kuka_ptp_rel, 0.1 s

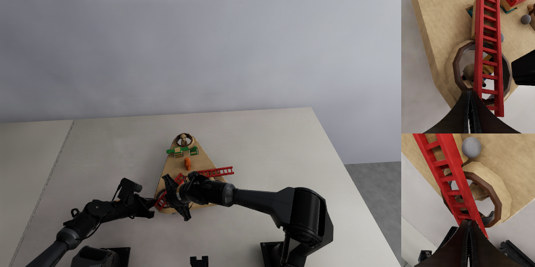R joints 64 98 -66 2 30 118, 181 89 162, 24 52 -82, -75 -44 -50, 0. L joints -13 58 -17 -60 35 58, 179 152 140, 40 -59 -70, -51 -78 36, 0. Camera -96 -35 887, 62 0 -79, -3 -100 -3

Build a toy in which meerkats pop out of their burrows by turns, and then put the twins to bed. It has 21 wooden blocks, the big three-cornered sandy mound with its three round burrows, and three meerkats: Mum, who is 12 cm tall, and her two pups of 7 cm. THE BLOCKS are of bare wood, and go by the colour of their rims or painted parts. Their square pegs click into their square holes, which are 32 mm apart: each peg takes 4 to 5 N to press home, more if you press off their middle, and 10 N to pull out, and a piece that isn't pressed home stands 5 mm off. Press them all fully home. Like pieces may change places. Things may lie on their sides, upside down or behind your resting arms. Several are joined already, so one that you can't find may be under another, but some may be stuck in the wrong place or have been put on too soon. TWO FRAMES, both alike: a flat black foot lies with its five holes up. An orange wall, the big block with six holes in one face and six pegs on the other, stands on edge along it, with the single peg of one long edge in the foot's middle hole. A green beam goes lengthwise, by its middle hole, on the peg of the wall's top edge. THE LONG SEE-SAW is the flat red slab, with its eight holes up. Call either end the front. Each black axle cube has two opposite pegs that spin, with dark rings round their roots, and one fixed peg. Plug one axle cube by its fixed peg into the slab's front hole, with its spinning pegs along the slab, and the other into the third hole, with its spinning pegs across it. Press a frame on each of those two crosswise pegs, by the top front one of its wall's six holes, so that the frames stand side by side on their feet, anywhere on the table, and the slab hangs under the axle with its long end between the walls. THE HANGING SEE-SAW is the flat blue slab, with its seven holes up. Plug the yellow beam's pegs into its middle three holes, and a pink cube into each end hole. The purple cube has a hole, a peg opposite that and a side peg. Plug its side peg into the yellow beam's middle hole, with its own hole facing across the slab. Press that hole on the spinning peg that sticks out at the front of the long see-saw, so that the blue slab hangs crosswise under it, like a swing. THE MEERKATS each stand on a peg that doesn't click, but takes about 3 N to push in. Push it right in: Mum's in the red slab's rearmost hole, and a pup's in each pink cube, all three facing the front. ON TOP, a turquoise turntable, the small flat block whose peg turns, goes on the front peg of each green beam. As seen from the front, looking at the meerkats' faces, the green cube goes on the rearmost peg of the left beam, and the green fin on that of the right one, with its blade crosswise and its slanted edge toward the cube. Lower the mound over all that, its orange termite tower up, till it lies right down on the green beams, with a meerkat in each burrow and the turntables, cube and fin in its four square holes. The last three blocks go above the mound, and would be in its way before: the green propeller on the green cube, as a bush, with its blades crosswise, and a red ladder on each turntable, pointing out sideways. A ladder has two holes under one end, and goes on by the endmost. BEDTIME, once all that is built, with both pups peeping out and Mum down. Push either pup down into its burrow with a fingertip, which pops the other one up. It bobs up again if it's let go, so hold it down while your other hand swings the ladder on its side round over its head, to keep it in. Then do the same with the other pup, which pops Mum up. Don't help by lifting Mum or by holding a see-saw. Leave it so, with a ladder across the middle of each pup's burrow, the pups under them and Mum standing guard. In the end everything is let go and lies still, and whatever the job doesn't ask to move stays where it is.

R: PTP_REL {A1 -1.24, A2 -0.40, A3 -1.71, A4 1.74, A5 2.75, A6 -4.05}
L: PTP_REL {A1 0.82, A2 -0.43, A3 -0.78, A4 1.58, A5 1.10, A6 -1.37}
